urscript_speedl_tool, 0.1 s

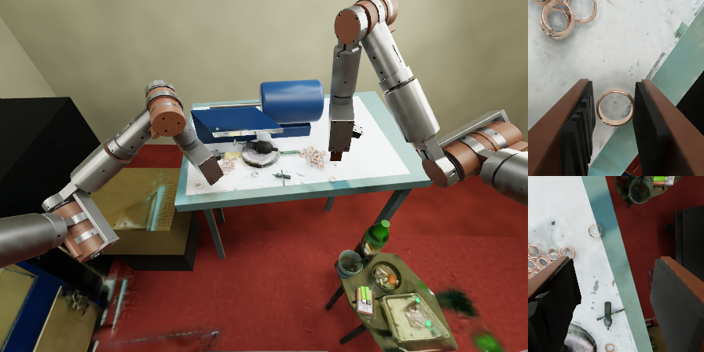R 180 438 460, 13 99 -1, -17 1 -99, 39. L -152 541 460, 15 98 12, 63 0 -78, 21. Base. Head 0 49. Camera 589, 0 76 65, 100 0 0

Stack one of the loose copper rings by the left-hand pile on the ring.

speedl(in_tool([0.000, 0.000, 0.000, 0.00, 0.00, 0.00]), a=5) # right
rq_move(115) # right
speedl(in_tool([-0.050, -0.069, 0.004, 0.05, -0.02, -0.17]), a=5) # left
rq_move(255) # left
set_base([0.000, 0.000, 0.03])
set_head([0.00, 0.00])
